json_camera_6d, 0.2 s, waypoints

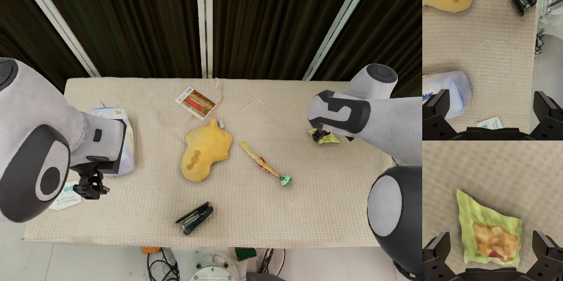R 403 -25 888, 2 41 91, -85 48 -20, 85. L -227 64 560, 2 39 92, -4 92 -39, 85. Camera 848, 0 -38 -93
{"right": {"position": [0.403, -0.025, 0.888], "rotation": [0.520, 0.777, -0.355, -0.854, 0.481, -0.197], "gripper": 0.085}, "left": {"position": [-0.227, 0.064, 0.560], "rotation": [0.999, 0.023, -0.036, -0.035, 0.919, -0.393], "gripper": 0.085}}

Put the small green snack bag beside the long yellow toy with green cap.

{"right": {"position": [0.401, -0.017, 0.908], "rotation": [0.543, 0.774, -0.327, -0.840, 0.503, -0.204], "gripper": 0.085}, "left": {"position": [-0.227, 0.064, 0.560], "rotation": [0.999, 0.023, -0.036, -0.035, 0.919, -0.393], "gripper": 0.085}}
